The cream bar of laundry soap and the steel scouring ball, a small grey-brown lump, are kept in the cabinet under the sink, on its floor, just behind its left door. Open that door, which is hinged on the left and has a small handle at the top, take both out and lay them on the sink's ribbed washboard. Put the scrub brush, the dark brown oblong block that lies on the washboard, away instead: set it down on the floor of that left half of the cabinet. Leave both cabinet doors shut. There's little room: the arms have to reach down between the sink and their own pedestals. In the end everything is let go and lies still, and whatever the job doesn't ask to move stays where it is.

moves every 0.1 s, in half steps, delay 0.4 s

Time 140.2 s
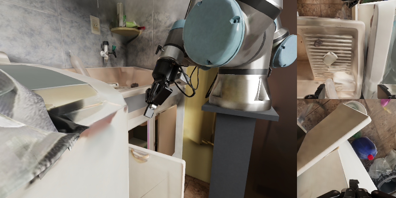C512 R499536346463584461543479412000 L477427383461589524447500415088

R503544480498492494500
R505544480498492494500
R505544478498492494500
R505546478496492494500
R503536482498494496500
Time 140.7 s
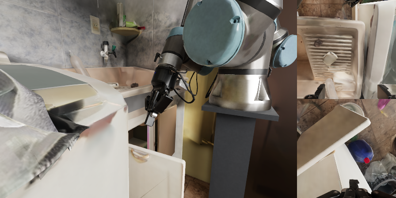C512 R499541343466584458546476414000 L477427383461589524447500415088

R503536484498494496500
R505536486498494494500
R505540486498494494500
R507542484496494494500
R507546484496494492500
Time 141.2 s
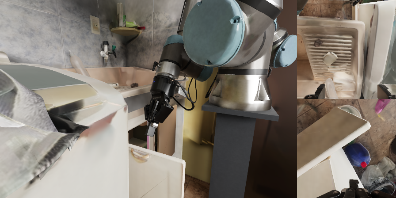C512 R500548340471585456548473417000 L477427383461589524447500415088

R507546484496494492500
R507546484498494494500
R507546484498494494500
R505538488498496494500
R508538492498496494500
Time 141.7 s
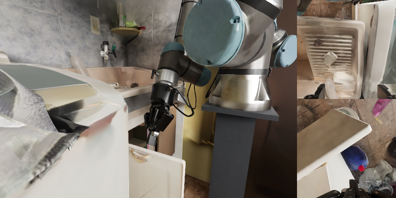C512 R501554338474585454550471418000 L477427383461589524447500415088

R508538496496498494500
R510542498496498492500
R510544500494498492500
R512546499494498492500
R510540500496498492500
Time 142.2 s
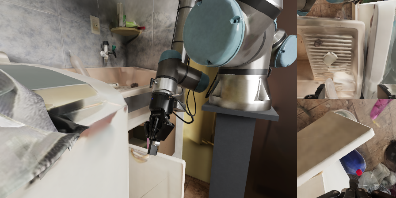C512 R502560336478585452551468420000 L477427383461589524447500415088

R512532509494500492500
R515526519494502494500
R519520529494504494500
R524518535494504494500
R524514539494506494500
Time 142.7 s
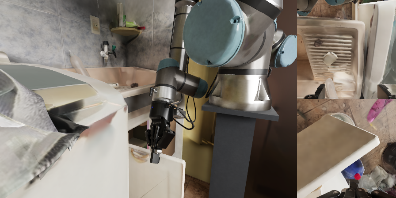C512 R504566336482584450550464422000 L477427383461589524447500415088

R524510541494508494500
R524506541494510494500
R526504543494510496500
R526502543494510496500
R526502543494512496500
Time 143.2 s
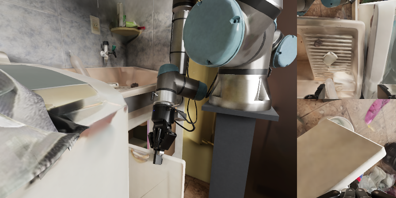C512 R506569340484583447548460422000 L477427383461589524447500415088

R522502539494510496500
R520500539496512496500
R518500541498514498500
R518500543500516498500
R518500545500516498500
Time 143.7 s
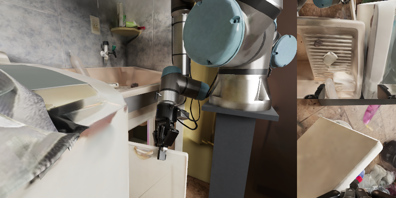C512 R510570346483582445543456421000 L477427383461589524447500415088

R518500547500518498500
R518500549500518500500
R516500547500518500500
R514500547502518500500
R512500547504518500500
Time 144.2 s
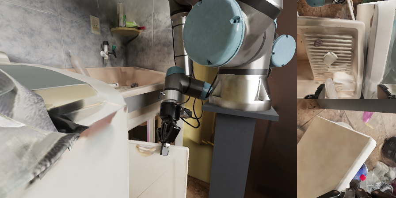C512 R512570352480581446536455419000 L477427383461589524447500415088

R510502550506520500500
R508502552506520500500
R508502552506520498500
R508502552506520498500
R508502542506518498500
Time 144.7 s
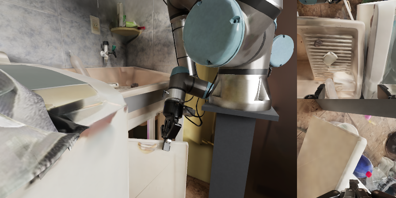C512 R515570359475582448529455415000 L477427383461589524447500415088

R506502542508518500500
R504502542508518500500
R502502546510518500500
R502502550510520500500
R502502552510520500500
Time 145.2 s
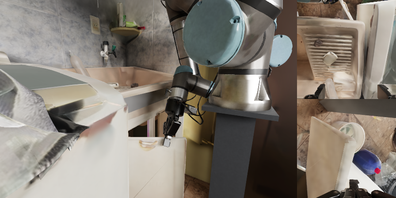C512 R516570367470584454519458411000 L477427383461589524447500415088

R502502548510520500500
R500502548510520500500
R498502548512520501500
R498502550512520501500
R496504552512520501500
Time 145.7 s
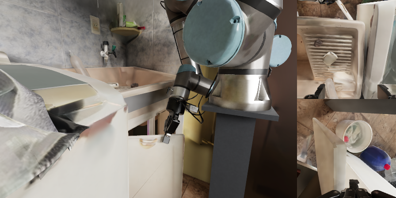C512 R516570373466586461511462408000 L477427383461589524447500415088

R496504552514520501500
R496502546512518501500
R496502546512518501500
R494502546512518501500
R492502548514518501500
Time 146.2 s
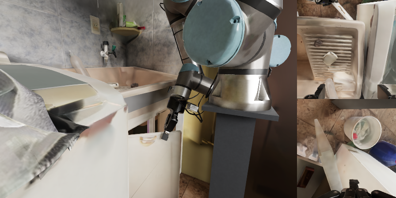C512 R515571380462587469502468405000 L477427383461589524447500415088

R490502551514520503500
R490502551514520503500
R492502546512518503500
R490502545514518503500
R488502545514516503500
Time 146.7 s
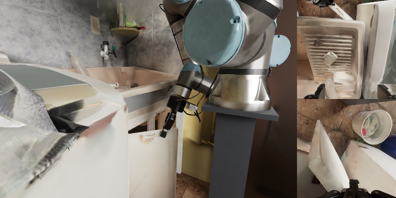C512 R514571387459589479493474404000 L477427383461589524447500415088

R486504547516516505500
R484504549516518505500
R484504549516518507500
R486502543514516505500
R484502541514514507500
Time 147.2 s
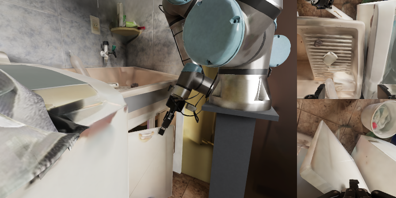C512 R513572394456589490484481403000 L477427383461589524447500415088

R482502541514514507500
R478504543514514507500
R476504543516514509500
R476504545516516509500
R478504539514514507500
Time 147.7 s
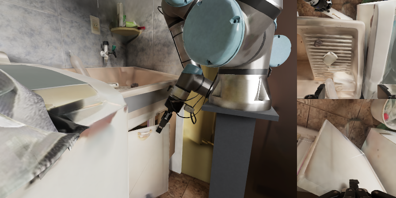C512 R511572401453588501476488404000 L477427383461589524447500415088

R478504539514514509500
R476504537514512509500
R474504537514512509500
R474502537514512509500
R474502535514510509500
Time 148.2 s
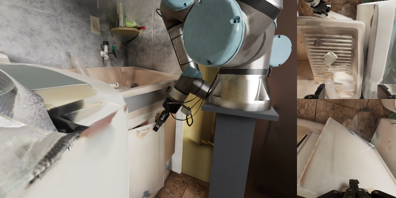C512 R507573407450586511469495405000 L477427383461589524447500415088

R476502533512510509500
R479502531512510507500
R483502523508508506500
R485502521508506506500
R487502519508506506500
